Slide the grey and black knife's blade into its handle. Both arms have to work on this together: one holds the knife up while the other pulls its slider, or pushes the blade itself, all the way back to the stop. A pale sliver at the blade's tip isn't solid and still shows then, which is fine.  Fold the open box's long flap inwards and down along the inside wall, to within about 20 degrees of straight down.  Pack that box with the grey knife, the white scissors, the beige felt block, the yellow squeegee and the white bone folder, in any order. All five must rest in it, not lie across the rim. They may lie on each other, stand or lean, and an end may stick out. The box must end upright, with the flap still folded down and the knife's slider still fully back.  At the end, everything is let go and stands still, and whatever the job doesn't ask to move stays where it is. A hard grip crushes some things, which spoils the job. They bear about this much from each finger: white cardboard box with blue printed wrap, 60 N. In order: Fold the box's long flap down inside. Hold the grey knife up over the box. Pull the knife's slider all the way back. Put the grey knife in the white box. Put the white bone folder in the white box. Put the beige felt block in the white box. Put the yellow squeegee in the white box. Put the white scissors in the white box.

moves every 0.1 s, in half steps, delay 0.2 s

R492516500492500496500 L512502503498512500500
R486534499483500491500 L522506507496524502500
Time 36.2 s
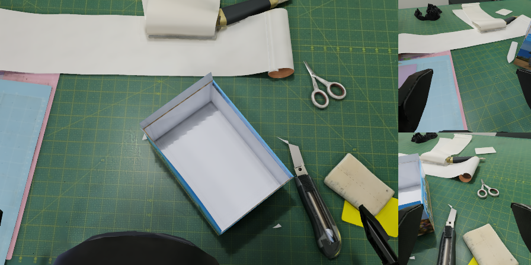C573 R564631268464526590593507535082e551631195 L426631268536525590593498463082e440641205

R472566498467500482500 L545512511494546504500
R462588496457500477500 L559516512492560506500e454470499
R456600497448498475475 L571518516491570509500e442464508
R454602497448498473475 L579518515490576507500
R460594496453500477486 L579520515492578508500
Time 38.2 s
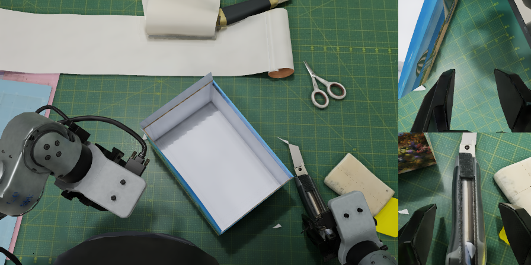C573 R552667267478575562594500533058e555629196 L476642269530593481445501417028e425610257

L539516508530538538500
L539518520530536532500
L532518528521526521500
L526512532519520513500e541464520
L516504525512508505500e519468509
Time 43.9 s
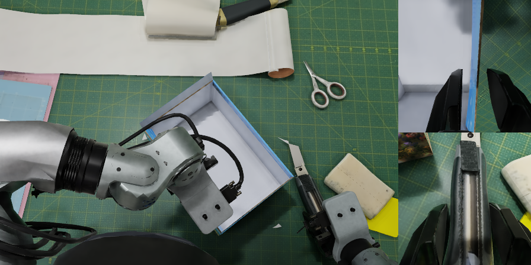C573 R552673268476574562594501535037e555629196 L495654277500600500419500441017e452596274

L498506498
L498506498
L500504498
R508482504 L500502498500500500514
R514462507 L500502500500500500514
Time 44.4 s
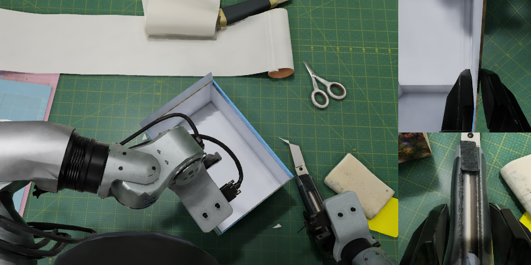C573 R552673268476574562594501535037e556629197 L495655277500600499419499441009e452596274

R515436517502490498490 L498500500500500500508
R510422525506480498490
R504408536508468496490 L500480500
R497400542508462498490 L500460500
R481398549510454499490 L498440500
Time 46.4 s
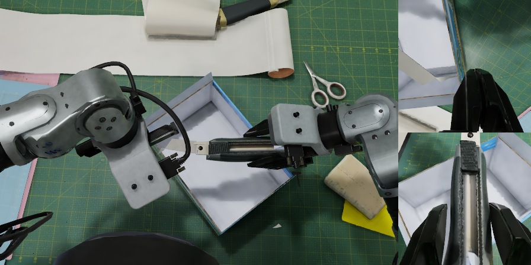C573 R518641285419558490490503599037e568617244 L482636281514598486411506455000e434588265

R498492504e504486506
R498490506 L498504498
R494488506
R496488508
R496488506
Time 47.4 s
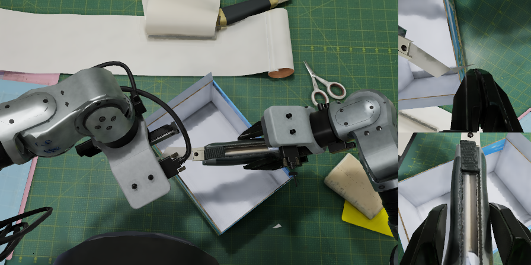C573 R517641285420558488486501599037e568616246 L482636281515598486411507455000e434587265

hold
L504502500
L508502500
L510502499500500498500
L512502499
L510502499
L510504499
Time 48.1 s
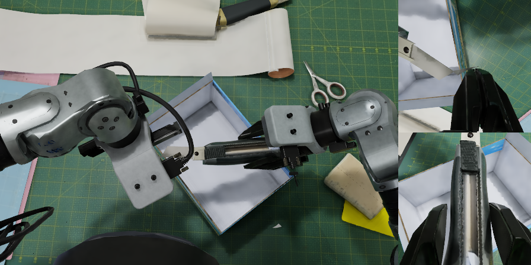C573 R517641285420558488486501599037e568616246 L484636281515598486411508455000e435586265

L510504501e510486501
L510504501e512486501
L510504499
L506506498
L508504500
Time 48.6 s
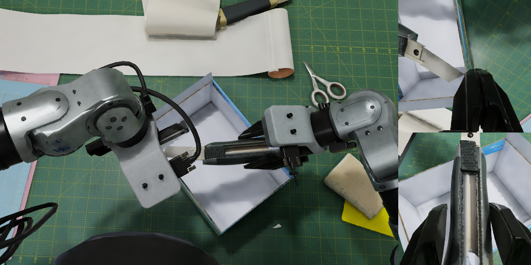C573 R517641285420558488486501599037e568616246 L486636281516598486411508455000e437585266

L508502502
L510502501
L512502501
L512502499
L512502501
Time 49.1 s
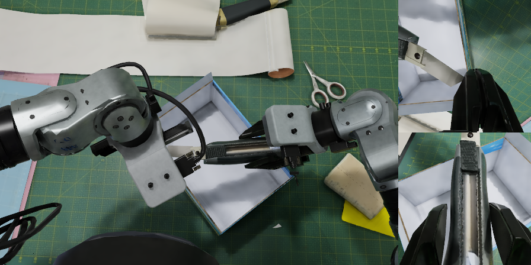C573 R517641285420559489487501599037e568616246 L487637281515598486411507454000e438585266

L514502501
L516502503
L516502501e512490503
L514502501e510490501
L514502501
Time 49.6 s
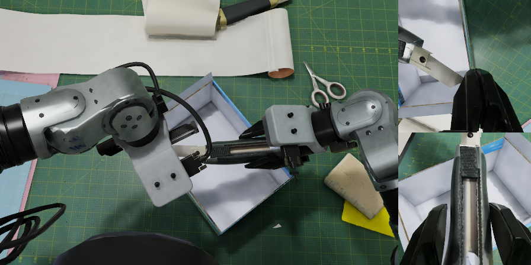C573 R517641285420559489487501599037e568616246 L489637281514598486411506455000e440585267

L514502501
L516502503
L516502503
L514502503
L512502503
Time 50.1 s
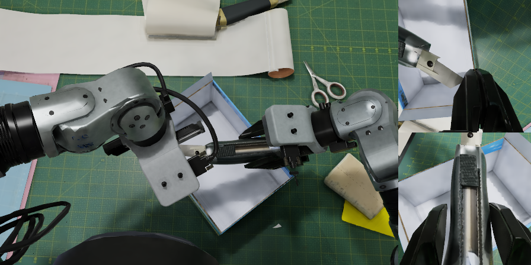C573 R517641285420558489487501599037e568616246 L491638281514598485411506455000e442584268

L514502503
L516502503
L516502503
L514502503
L514502503
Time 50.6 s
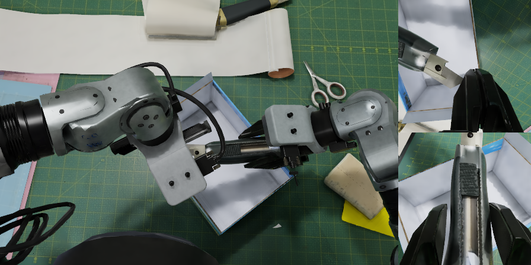C573 R517641285420558489487501599037e568616246 L492638282514598486411506455000e444584269

L516502503
L516502503
L518502503
L514502503
L516502503
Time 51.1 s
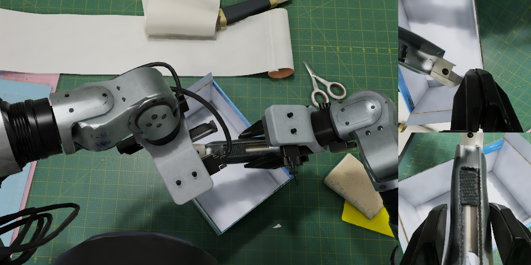C573 R517641285420558489487501599037e568616246 L494639282514598486411506455000e445584270

L516500503
L518502503
L518502503
L516500503
L514500503
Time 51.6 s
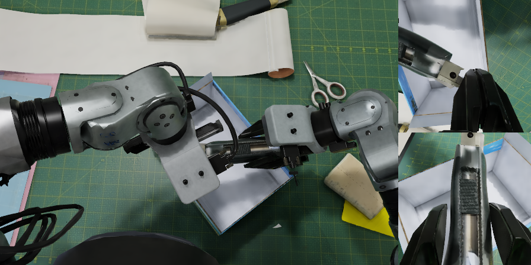C573 R517641286420558489487501599037e568616246 L496639282514598486411506455000e447584270

L518500503
L520502503502498494500
L522502505502498494500
R496498498 L522500503504500492500
R496496498 L500500500500500500500
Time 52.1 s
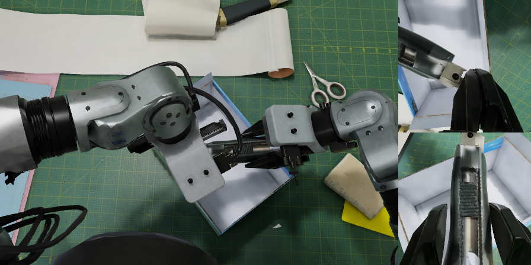C573 R518642286420559489488501599037e568616246 L497640282512598485411504454000e448584271

R494496498 L500500500
R494496498
R496496498
R498496500 L504500502
R498496500 L504500502
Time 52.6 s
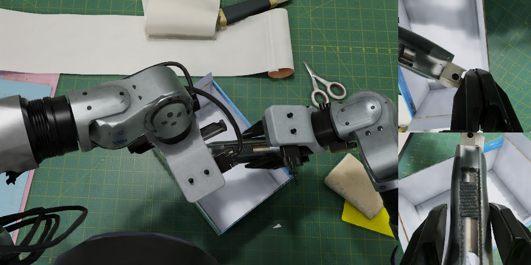C573 R517642286420559489487501599037e567616246 L497640282512598484411503454000e448584270

R504498500500494500490 L486496499
R508500502500488496490 L468494498
R508504500501472488490 L443490493
R510514501501464478490 L431490488500502502500
R510520499502458474490 L427498492492488498500
R510524495500460474490 L434508496484474495500
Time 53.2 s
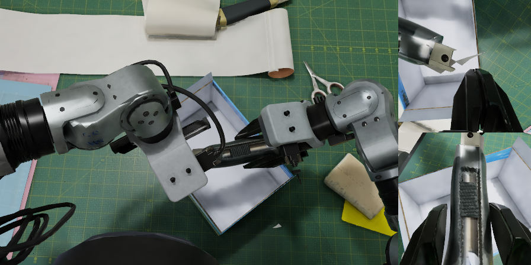C573 R516639285425562477469498595037e565612251 L489638282515598486413506452000e441585268

R508528492502452474490 L448522507475456487500
R508526492506444470490 L463530510469446484500
R510526493508444471490 L477530517471444480500
R516530493508450473490 L483526519477448479500
R518526497511454475490 L485530523478446475500
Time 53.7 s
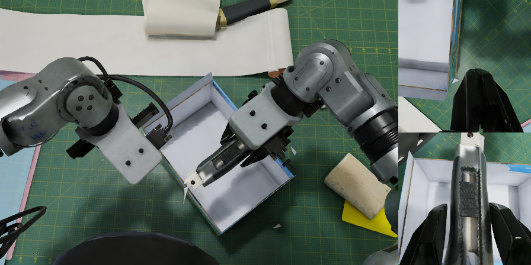C573 R512640283453575455430499571037e556598263 L478642284530593477433504426000e431588262

R514520503517454479490 L485534525480440473500
R512518507523448481490 L484538529482436469500
R511516509527442482490 L484540531484436467500
R509516511533436482490 L486544535488438465500e475548477
R507516514537436484490 L486546539492438462500e479552479
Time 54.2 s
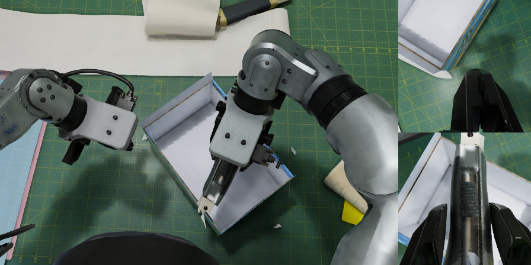C573 R511643281484585450406502533037e544591269 L474650290557581485473502404000e426595259

R505524516539436490490 L491536543500444466540
R503530514542434493490e474470500 L493528545504450470540
R503544516540450498490e488480499 L492530539504456474533
R511558515538464496490 L494534534504460474513
R513570519532486498490 L502536528505470480500
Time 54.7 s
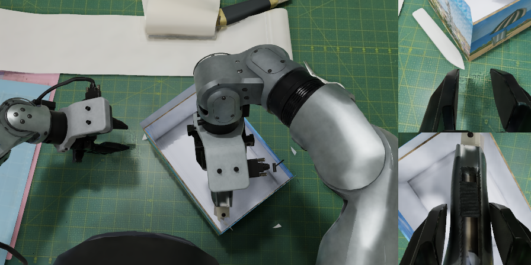C573 R509647281507596472401502483037e537588271 L471661298575566511515499401040e423605256

R506568526530496502490 L509540523505478484500
R504566536522504501490 L513534517504488492500
R503562544518504501490 L511530511502494496500
R501556546514506499490 L504516506
R507552548512506499490 L502508498
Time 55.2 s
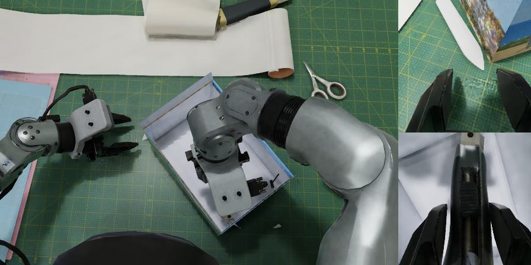C573 R509662280508598484403504474037e537592271 L473669302578558524530500404042e425613257

R508544540510506497490
R510540533510506497490 L502502494
R514524527510508497490e502524500 L500502494
R514514525508508498490e506516500 L500502494
R511504523508506498490 L500500496
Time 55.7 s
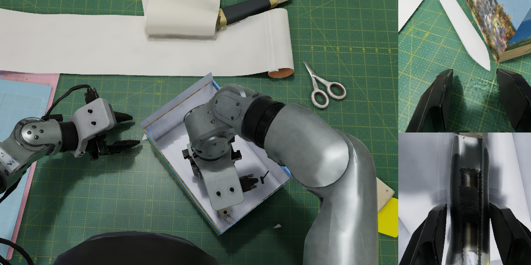C573 R508671284508599486403504475037e534599272 L473670303578558525530500405042e425614257

R511502523508504498490
R513502521508504498490
R513502521508506498490
R511502517508504496490
R509502513506504498490
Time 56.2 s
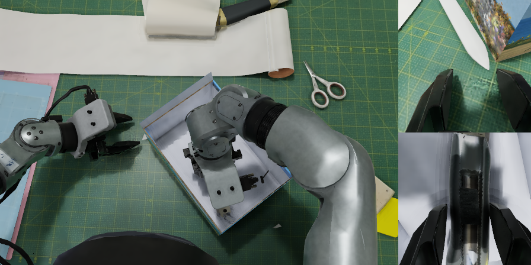C573 R509671285507599487403504476037e534600272 L473670303578557525530500405042e425614257

R506502508
R504502504
hold
hold
L504502502
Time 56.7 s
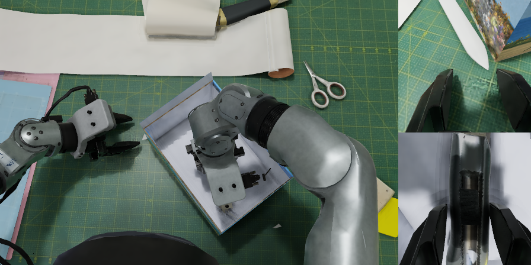C573 R509671286508599489403505477037e535600272 L473670302578557525530499405042e425614257

L506502502
L510504503
L510506503
L508504506
L506504506
L506506506
L508506508
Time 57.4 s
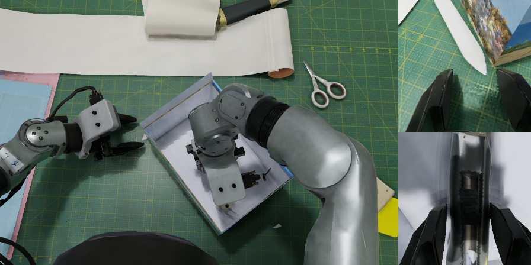C573 R509672286508599489403505477037e535600272 L475671302579557523530499404042e426615258

L506506508
L504508506
L502510504
L502508504
L502508504
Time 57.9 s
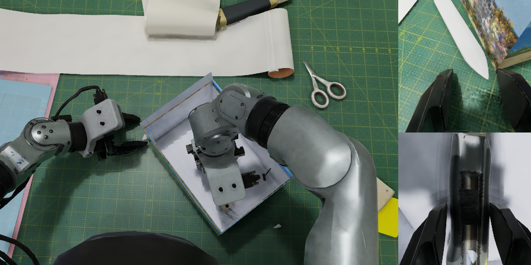C573 R509672286508599489403505477037e535600272 L476672303579557524530498405042e427616258

L500510504
L500508502
L500508502
L500510500
L500510500
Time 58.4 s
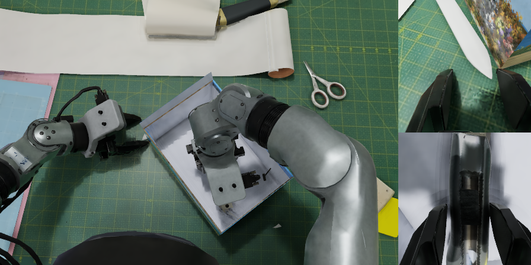C573 R510672286508599489403505477037e535600272 L476673304579557524530499405042e428617259

L498514498
L500500500500500500500
hold
hold
hold
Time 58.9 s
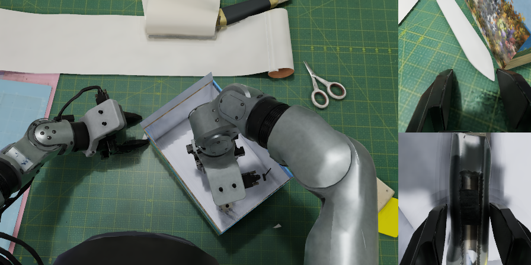C573 R510672287508599489403505477037e535600272 L476673304579556525530500405042e428618259

hold
R500500498500500500515 L500502506
R500500500500500500516 L501502512
R498498498498500500512 L501500518498500504500
L499500520
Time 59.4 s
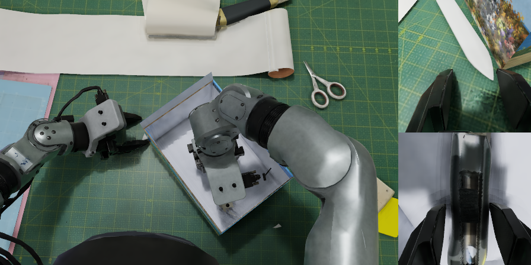C573 R510672287509599490403506478050e535600272 L477673304579556525530500405042e429618259

L497500520
L497500520
R498478500 L493500522
R498458500 L493500524
R500424492494500500500 L491502525
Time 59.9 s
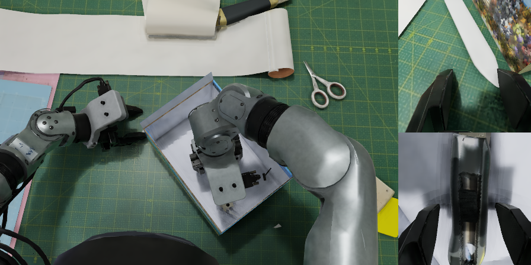C573 R510671287509599489403506478051e535598272 L477673308579557524530499405042e432619261

R497404482486498499500 L491502525
R499402476482500499500 L489500525
R502412472478502497500 L489502525
R519426479482524499500 L489502523
R529436480486540501500 L489500521
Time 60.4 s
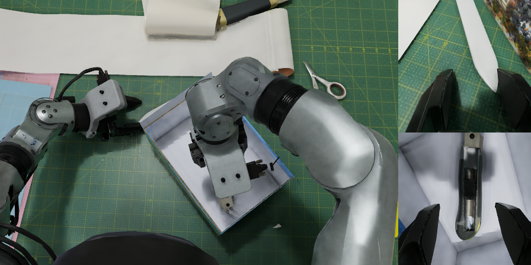C573 R511652285511598482403507477051e538588270 L476673313579557524529499404042e436621263

R545458485494560502500 L489502515
R549476487498568502500 L492502508
R550492493502570502500 L494502504
R542500495502566502500
R544504497504566500500
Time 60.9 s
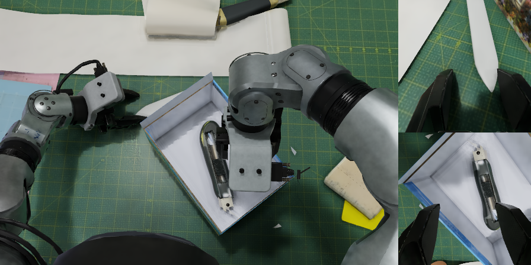C573 R521642283501597477402506519051e547580265 L475673315579557524530499405042e439623264

R548504499506570498500
R552506499508574496500
R554510499506576496500e549504455
R554516497506576496500e545510457
R552516499506574496500
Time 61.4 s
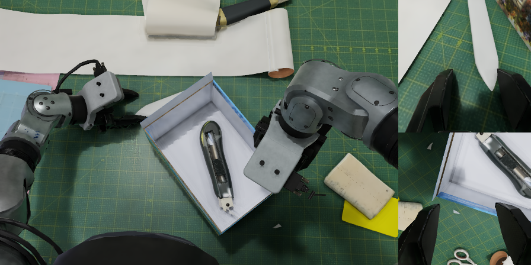C573 R532643283492598484426505567051e558577256 L475673316578557525530499405042e439623264

R552516501508572494500
R556522499506574492500
R558528496504576492500
R558532494503576490500
R560536494501576490530
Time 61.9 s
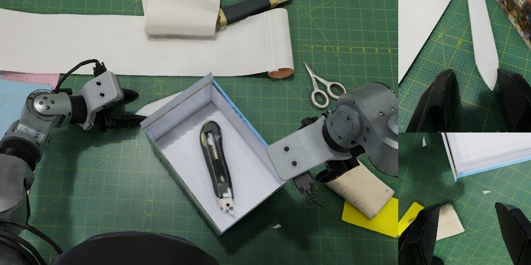C573 R545647283490599494474503596051e566579248 L475673316578557525530500405042e439623264

R562538492499576490530e513522491
R564540492499576490518e514524495
R560532500503574490500
R551524507506564492500
R546524501502556492500
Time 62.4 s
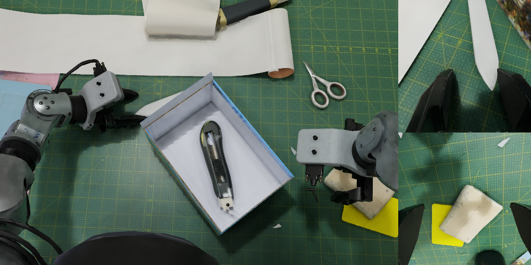C573 R557655280495600498530504595081e568582246 L475673316578557525530500405042e439623264

R542524501500550494500
R538526500500548494500
R534532502500540494500
R528540502500532496500
R516538503502518496500
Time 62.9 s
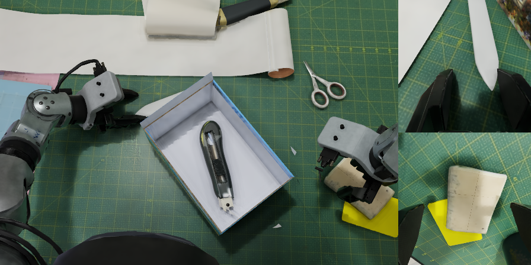C573 R566662279499600498563502577081e568585248 L475673316578557525530500405042e439623264

R508534506504508498500
R502518506
R502508506
R502502506
R502502504
